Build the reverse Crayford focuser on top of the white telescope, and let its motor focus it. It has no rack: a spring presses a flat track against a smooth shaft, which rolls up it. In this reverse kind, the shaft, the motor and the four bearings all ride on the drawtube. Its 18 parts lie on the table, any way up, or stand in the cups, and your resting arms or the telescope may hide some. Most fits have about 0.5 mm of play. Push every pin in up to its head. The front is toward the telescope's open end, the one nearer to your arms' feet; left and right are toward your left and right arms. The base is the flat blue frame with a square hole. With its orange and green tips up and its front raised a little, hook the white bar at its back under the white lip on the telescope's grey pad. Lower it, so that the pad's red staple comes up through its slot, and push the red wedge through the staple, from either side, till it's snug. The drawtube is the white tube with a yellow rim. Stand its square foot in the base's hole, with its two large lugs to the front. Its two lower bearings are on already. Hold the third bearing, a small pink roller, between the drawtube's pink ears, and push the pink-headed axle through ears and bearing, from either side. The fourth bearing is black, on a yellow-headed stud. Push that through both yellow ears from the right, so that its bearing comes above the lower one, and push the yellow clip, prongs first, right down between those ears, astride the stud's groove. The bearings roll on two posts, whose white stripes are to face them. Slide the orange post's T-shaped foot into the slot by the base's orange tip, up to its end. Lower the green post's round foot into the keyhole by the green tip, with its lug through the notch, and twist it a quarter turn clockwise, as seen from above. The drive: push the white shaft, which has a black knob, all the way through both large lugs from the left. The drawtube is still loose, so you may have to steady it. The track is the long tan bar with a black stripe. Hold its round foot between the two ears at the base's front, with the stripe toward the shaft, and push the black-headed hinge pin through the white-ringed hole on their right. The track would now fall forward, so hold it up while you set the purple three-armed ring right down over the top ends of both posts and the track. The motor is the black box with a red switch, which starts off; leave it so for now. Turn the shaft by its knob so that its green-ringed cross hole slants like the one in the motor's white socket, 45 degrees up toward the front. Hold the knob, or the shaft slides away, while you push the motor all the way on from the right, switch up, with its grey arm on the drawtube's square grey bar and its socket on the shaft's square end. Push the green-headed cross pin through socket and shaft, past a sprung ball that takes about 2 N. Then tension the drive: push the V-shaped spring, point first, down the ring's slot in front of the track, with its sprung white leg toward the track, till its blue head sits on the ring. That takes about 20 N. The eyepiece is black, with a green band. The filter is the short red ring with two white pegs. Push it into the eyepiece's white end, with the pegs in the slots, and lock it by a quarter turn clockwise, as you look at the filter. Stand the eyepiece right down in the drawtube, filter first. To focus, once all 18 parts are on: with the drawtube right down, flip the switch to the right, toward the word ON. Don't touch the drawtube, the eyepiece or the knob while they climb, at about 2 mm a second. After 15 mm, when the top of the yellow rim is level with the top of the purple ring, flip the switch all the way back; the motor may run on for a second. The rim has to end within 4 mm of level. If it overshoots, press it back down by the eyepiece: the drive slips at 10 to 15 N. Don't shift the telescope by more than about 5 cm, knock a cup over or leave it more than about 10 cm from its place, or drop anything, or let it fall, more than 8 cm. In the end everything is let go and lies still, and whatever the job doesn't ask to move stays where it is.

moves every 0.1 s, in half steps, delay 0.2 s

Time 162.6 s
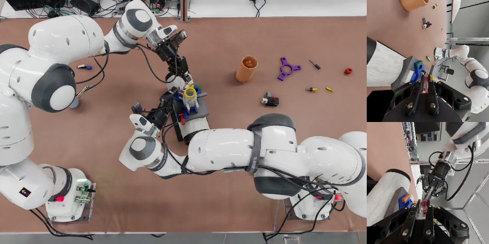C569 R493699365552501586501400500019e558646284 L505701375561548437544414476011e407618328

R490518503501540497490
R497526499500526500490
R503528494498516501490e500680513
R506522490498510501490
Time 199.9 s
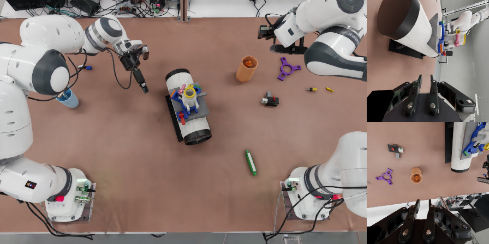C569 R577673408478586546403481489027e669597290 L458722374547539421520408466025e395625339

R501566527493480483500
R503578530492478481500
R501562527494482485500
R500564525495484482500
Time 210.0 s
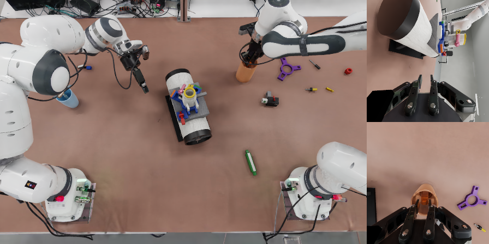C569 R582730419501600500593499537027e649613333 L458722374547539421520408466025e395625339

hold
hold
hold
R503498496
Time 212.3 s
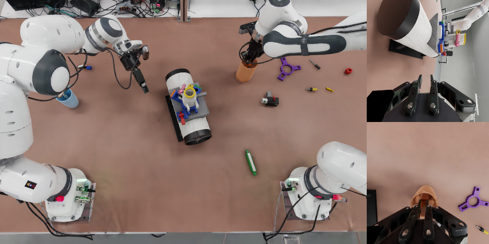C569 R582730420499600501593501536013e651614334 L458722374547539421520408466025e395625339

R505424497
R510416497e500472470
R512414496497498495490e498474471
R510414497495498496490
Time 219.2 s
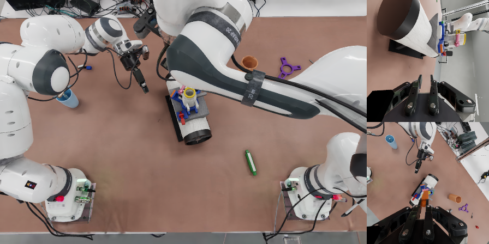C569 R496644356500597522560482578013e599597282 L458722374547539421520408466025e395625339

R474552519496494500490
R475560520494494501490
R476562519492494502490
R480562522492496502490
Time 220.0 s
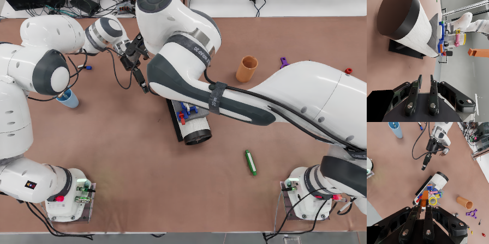C569 R488664353503599513553487584013e589603282 L458722374547539421520408466025e395625339

R502528524494498506490
R501526522496498505490
R500526521496498505490
R500526521
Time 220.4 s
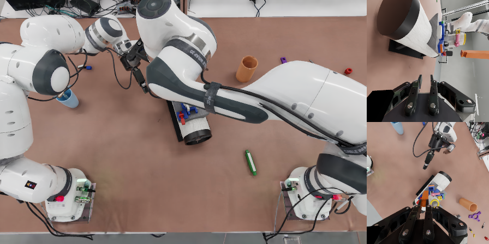C569 R488671353503600509551490585013e588604284 L458722374547539421520408466025e395625339

R500524521497500506490
R501524522497500506490
R502522524497500506490
R503520523
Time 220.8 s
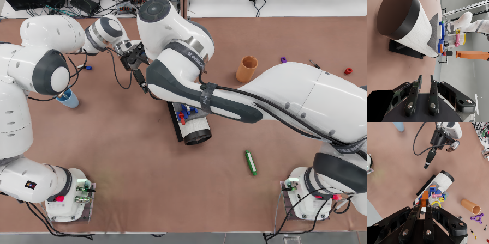C569 R487675353503600507550492586013e587605284 L458722374547539421520408466025e395625339

R503520523498500505490
R502520521497500504490
R502520521496498505490
R501520522497500506490
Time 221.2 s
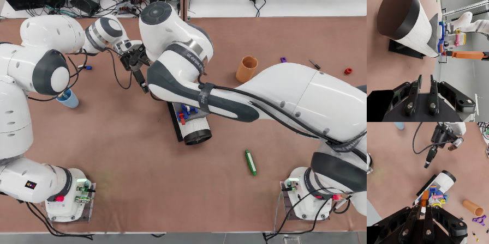C569 R487679354503600506550494586013e586605285 L458722374547539421520408466025e395625339

R502520524498500505490
R501520522498500505490
R502520521
R502520521497500506490
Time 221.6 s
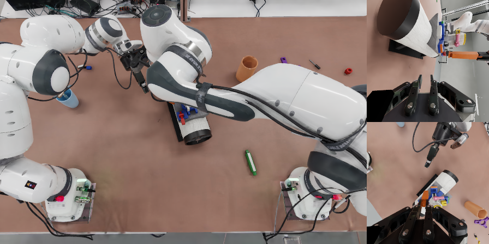C569 R487683354503600504549495587013e585606285 L458722374547539421520408466025e395625339

R502520521497500506490
R502512521
R502510521
R502510521498500505490
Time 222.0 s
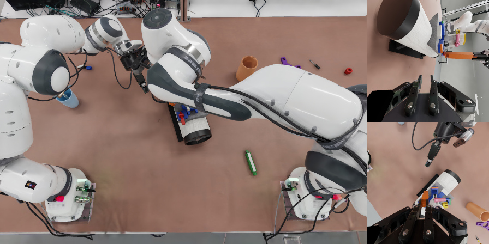C569 R487686354503600502548497588013e584607286 L458722374547539421520408466025e395625339

R501510520
R502512521
R502514521498500505490
R502512521
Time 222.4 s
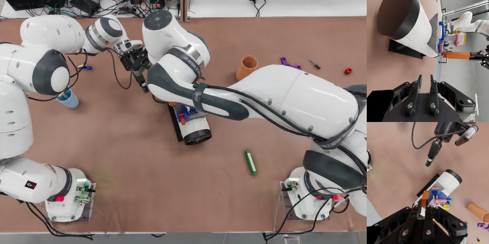C569 R487688354503600501548498588013e584608286 L458722374547539421520408466025e395625339

R504506520
R504502520
R503498519
R503496519
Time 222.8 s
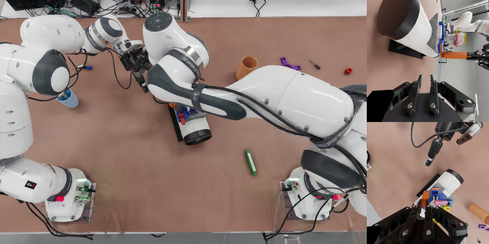C569 R487691355503600500547499588013e583608287 L458722374547539421520408466025e395625339

R503494519
R503494519
R504496516
R504496507
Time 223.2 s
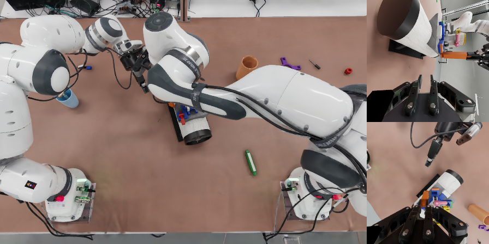C569 R487691356502600501548499588013e583608287 L458722374547539421520408466025e395625339

R504494498
R503494494
R502492492
R503494494
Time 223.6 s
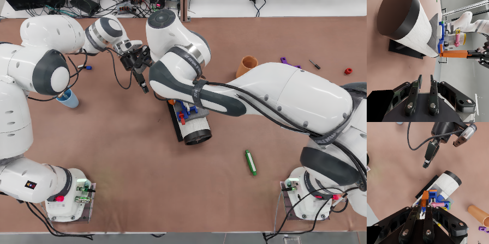C569 R487691358501600501548499588013e584608288 L458722374547539421520408466025e395625339

R503496496
R504500498
hold
hold
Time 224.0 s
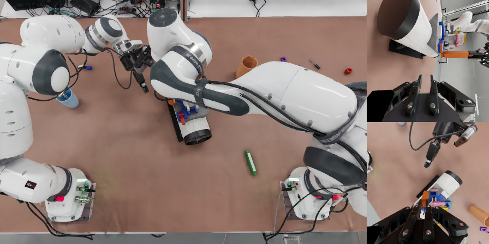C569 R487690357500600500548500588013e585607288 L458722374547539421520408466025e395625339

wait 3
R500502504
R501502506
R504504507
R505504509
R505504509
R506504511
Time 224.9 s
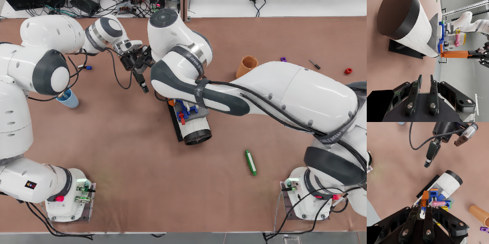C569 R487690357500600500548500588013e585607288 L458722374547539421520408466025e395625339

R504504512
R505504513
R505502513
R505502513
R504502512
R504502512
R503502510
R502502508
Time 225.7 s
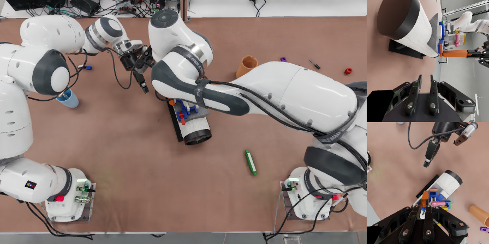C569 R488691357500600500548500588013e585607288 L458722374547539421520408466025e395625339

R500502504
R499502503
hold
hold
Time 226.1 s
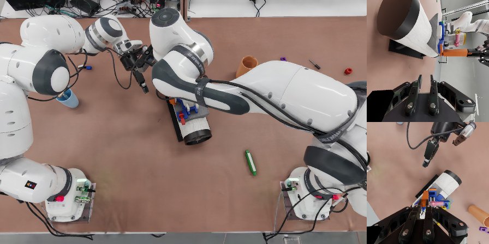C569 R488691358500600500548500588013e585607288 L458722374547539421520408466025e395625339

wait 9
R499498503
hold
R497498504
R497498504
R498498505
R498500505
R500502504
R502502504
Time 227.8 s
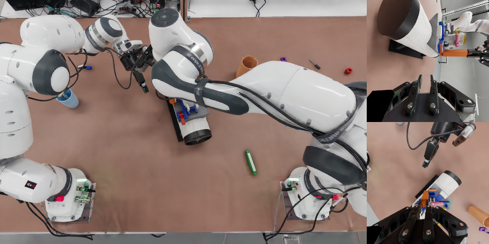C569 R488691359500600500548500588013e584607288 L458722374547539421520408466025e395625339

hold
R502500504
R503500505
R503500505
R505500504
R506500506
R506500508
R506500508
R506500508
R506500508
R506500508
R506500506
hold
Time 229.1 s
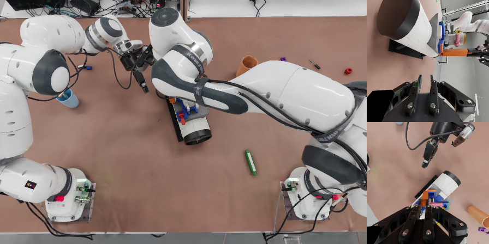C569 R488691360500600501548499588013e584608288 L458722374547539421520408466025e395625339

hold
R498502496
R498502496
R498502496
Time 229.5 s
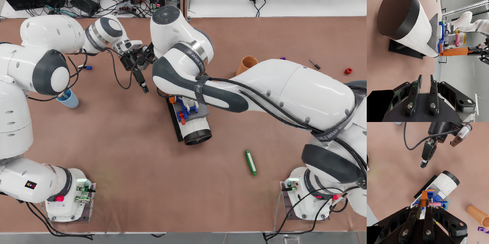C569 R489691361500600500548499588013e584608289 L458722374547539421520408466025e395625339

R498500496
R498500496
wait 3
R498498496
R497498495
R497498495
R497498495
R496498493
R498498492
R498498492
R499500494
R500498496
R501498497
R503498496
hold
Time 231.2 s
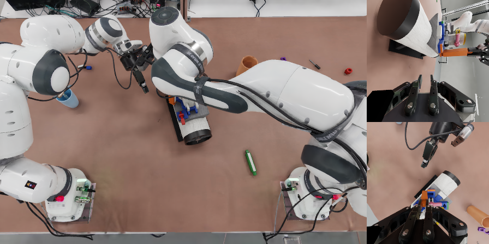C569 R488691360500600501548499588013e584608289 L458722374547539421520408466025e395625339

hold
R504498498
R504498498
R504498498
R504498498
R504500498
R504500498
R504500498
R504500498
R504500498
R503500496
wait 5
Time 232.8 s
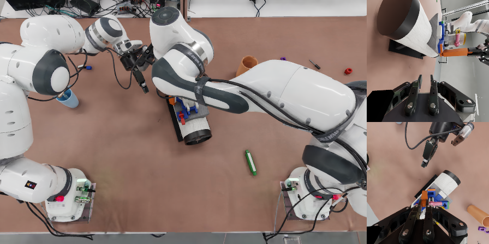C569 R489691360500600500548500588013e585608288 L458722374547539421520408466025e395625339

hold
R498500501502508499490
R497500499504514498490
R496500500504520498490
R496502500504522495490
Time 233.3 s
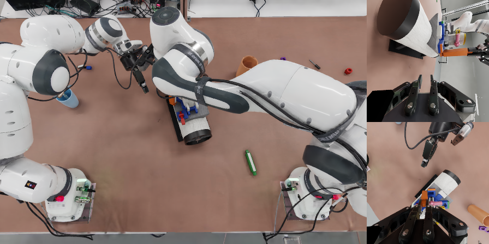C569 R489691359500600500550500587013e585607288 L458722374547539421520408466025e395625339

R496502502506522494490
R497504504506522494490
R497506506508522494490
R498506508509522491490
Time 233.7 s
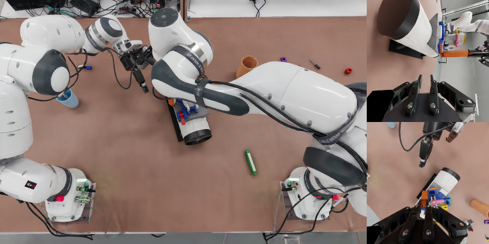C569 R488690358501600500559499580013e585607287 L458722374547539421520408466025e395625339

R497508511509522491490
R495508512510522490490
R495508516511516492490
R494506519510508493490
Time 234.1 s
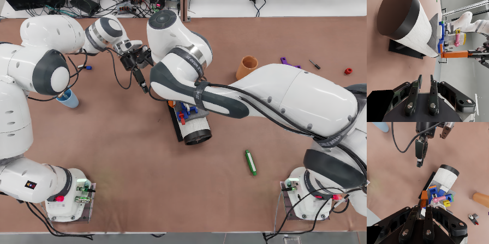C569 R488690356502600501569498573013e584607286 L458722374547539421520408466025e395625339

R495506521510502493490
R496504522510500493490
R496504522508500494490
R495504521508500494490
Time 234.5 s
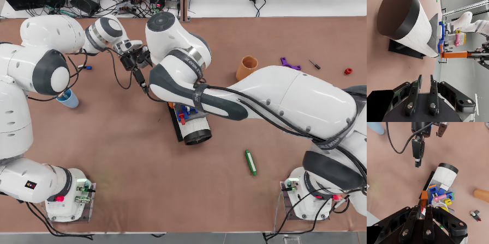C569 R488690356502600501573498569013e584608286 L458722374547539421520408466025e395625339

R494504519508500494490
R494504514506500494490
R496502509
R498500505
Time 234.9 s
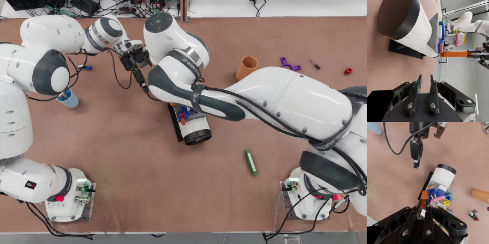C569 R488691358504600504573494568013e583609286 L458722374547539421520408466025e395625339

hold
R503496501
R504496500
R504498498
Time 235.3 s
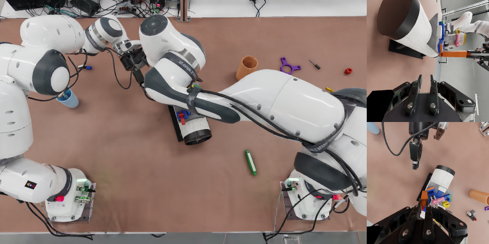C569 R487691359506600506572492568013e581610286 L458722374547539421520408466025e395625339

R503498496
R502498495
R502500495
R502500495
R502500495
R503498496
R503498496
R504498495
R504498495
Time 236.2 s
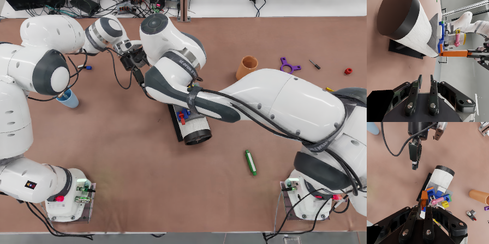C569 R487691359506600505573492568013e581610286 L458722374547539421520408466025e395625339

R505500497
R505502497
R506504499
R506504499
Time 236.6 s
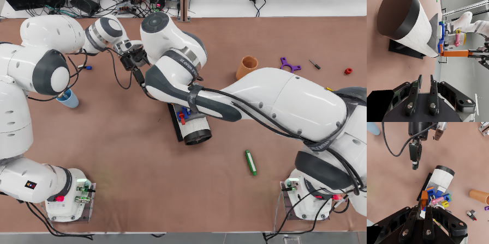C569 R488690359506600505573493568013e581610286 L458722374547539421520408466025e395625339

R505504502
R505504502
R505502502
R505502502
R505502502
R506502503
R505502502
R505502502
R503502501
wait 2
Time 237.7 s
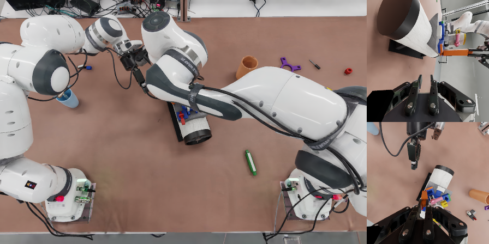C569 R489691360506600504573493568013e582610286 L458722374547539421520408466025e395625339

hold
hold
hold
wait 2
R498500501
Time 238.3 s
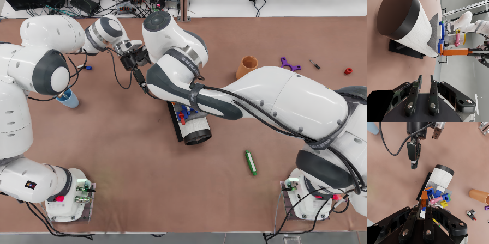C569 R489691360506600504573493568013e582610286 L458722374547539421520408466025e395625339

hold
R501500502
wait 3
R501500502
R499500503500496500490
hold
hold
